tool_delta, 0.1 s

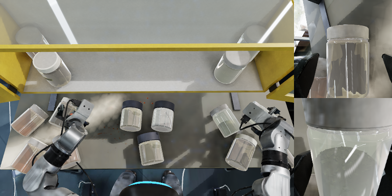R 441 720 237, 26 84 48, 58 -53 62, 79. L -303 726 268, -42 62 66, 65 71 -26, 82. Camera 805, 0 91 41, 100 0 0

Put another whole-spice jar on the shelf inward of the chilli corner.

R505502488501504502471 L498501497500500500501
